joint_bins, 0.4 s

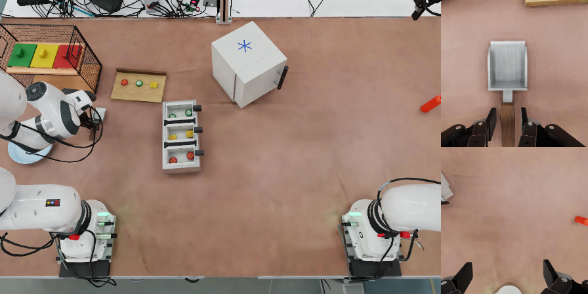R joints 1 -12 -2 -99 0 85 -5, 474 -533 502, -4 0 -100, 7 -100 0, 89. L joints 1 6 -1 -164 -22 178 32, 375 566 29, 13 -2 -99, -14 -99 0, 35. Camera -90 27 1044, 34 0 -94, 0 -100 0

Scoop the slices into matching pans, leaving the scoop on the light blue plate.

128 128 128 128 128 128 128 255 128 128 128 128 128 128 128 102
